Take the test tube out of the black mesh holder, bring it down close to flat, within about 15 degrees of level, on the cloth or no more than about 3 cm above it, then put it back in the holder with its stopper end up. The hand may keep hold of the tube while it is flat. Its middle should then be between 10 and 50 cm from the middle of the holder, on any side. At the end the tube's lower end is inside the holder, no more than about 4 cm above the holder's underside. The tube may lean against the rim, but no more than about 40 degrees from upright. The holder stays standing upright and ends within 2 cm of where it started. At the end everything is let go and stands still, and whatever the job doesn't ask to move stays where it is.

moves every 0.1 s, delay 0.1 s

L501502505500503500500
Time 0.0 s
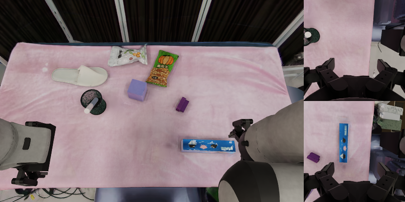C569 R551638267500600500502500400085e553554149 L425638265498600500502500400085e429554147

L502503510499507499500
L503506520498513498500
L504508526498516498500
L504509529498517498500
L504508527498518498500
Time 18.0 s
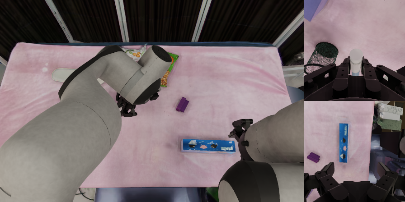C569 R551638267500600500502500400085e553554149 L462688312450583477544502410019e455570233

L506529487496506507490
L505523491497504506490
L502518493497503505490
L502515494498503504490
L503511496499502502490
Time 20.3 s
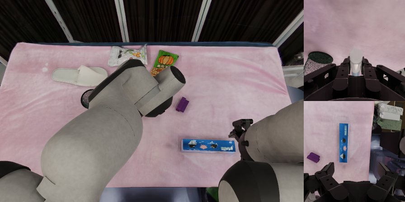C569 R551638267500600500502500400085e553554149 L464694308443579480533500406019e459573234

L493448512505500482490
L495454515505500482490
L494458517506500481490
L490465520506500480490
L490469521506500481490
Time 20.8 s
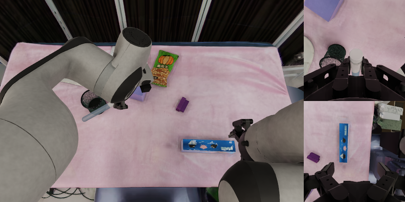C569 R551638267500600500502500400085e553554149 L460668317472595490533500406019e443557221

L490477523505500481490
L490480526506500481490
L487482527506500481490
L487482527506500481490
L492485522505501484490
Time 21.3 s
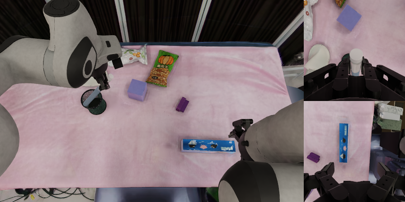C569 R551638267500600500502500400085e553554149 L453656330505600501533499406019e435554217

L494488519504501487490
L499495509502500494490
L501499504
L503500500
L501500500
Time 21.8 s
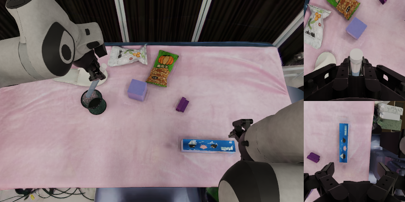C569 R551638267500600500502500400085e553554149 L451652336519598505532499405019e432554218

hold
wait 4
L497511499
L494523498
L491534497
L492536498
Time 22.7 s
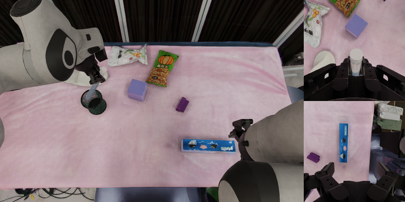C569 R551638267500600500502500400085e553554149 L449658335519598506533499406019e432555219

L493531498
L495526499501499499490
L496521500
L497517500
L498514500
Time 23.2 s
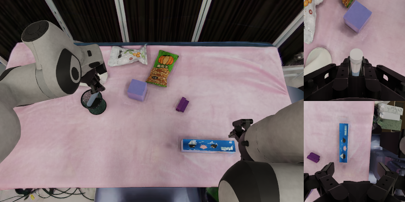C569 R551638267500600500502500400085e553554149 L445673334519598506534500406019e432557224

L499509501
L500508500
L500507501
L500508501
L500508501
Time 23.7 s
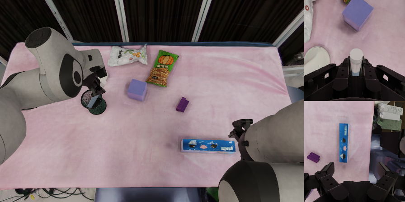C569 R551638267500600500502500400085e553554149 L445677333519598506534500406019e432558226

L500508500
L500507500
L500504501
L500502502
L501500501
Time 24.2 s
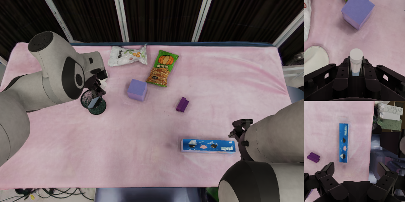C569 R551638267500600500502500400085e553554149 L444680333519598507534500406019e432559227

hold
hold
L500501501500500500519
L500501501500500500519
L500500501500500500519
L500500500500500500512
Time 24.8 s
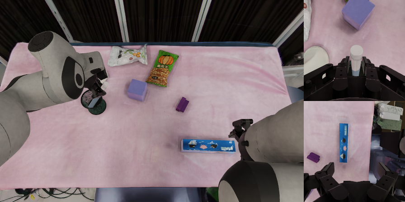C569 R551638267500600500502500400085e553554149 L444680333519598507534500406031e432559227

hold
hold
hold
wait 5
L498487499500500500522
L495474499500500500522
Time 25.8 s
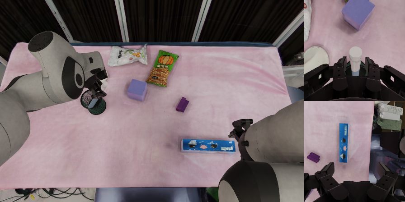C569 R551638267500600500502500400085e553554149 L444680333519598507534500406040e432559226

L491454497500500500534
L488446495500500500525
L490454495500500500525
L493466496499500501516
L497487499499500501507
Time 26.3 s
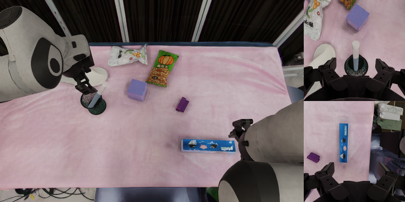C569 R551638267500600500502500400085e553554149 L440658332520598508534500406082e430553216

L499496500
hold
hold
hold
hold
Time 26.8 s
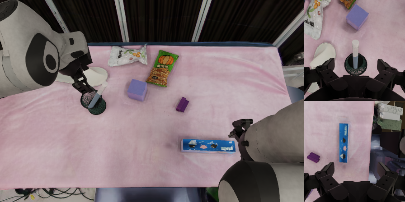C569 R551638267500600500502500400085e553554149 L440656332519598507534500406085e430553215

hold
hold
hold
hold
hold
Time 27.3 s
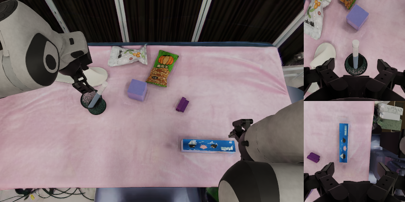C569 R551638267500600500502500400085e553554149 L440656332519598507534500406085e430553215

hold
hold
hold
hold
hold
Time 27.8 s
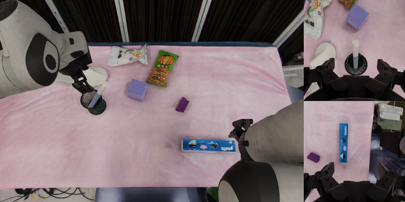C569 R551638267500600500502500400085e553554149 L439656332519598507534500406085e430553215

done
